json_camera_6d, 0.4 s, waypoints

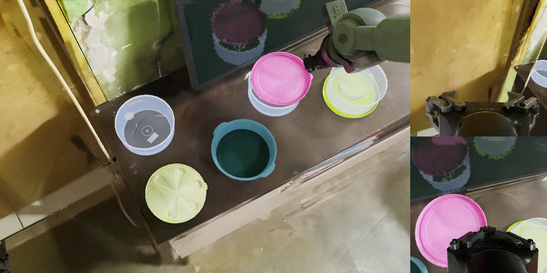R 253 -164 1137, -9 6 99, 96 -26 10, 2. L -419 199 854, -16 -51 84, 98 -18 7, 102. Camera 1093, 0 -38 -92
{"right": {"position": [0.253, -0.164, 1.137], "rotation": [-0.265, -0.963, 0.038, 0.960, -0.260, 0.105], "gripper": 0.002}, "left": {"position": [-0.419, 0.199, 0.854], "rotation": [-0.117, -0.839, -0.532, 0.981, -0.182, 0.070], "gripper": 0.102}}

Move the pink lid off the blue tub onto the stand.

{"right": {"position": [0.252, -0.170, 1.122], "rotation": [-0.262, -0.965, 0.032, 0.960, -0.257, 0.110], "gripper": 0.000}, "left": {"position": [-0.419, 0.199, 0.854], "rotation": [-0.117, -0.839, -0.532, 0.981, -0.182, 0.070], "gripper": 0.102}}
